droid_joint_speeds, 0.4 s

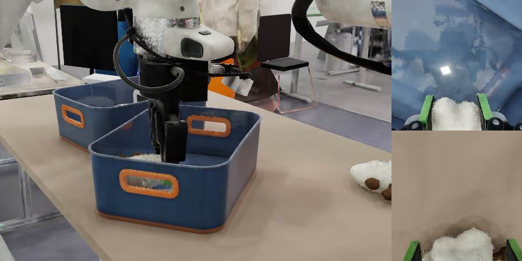R joints 11 37 -6 -84 5 120 65, 705 -328 34, 0 -1 -100, -86 -51 1, 83. L joints -48 28 -11 -94 6 121 -42, 366 -160 50, 0 1 -100, -29 -96 -1, 44. Camera 34 -756 327, 51 80 -30, 84 -54 1

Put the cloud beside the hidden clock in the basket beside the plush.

[0.00, 0.03, 0.00, -0.01, 0.00, 0.04, 0.00, 0.00, 0.00, 0.04, 0.01, -0.02, 0.01, 0.06, 0.00, 0.94]
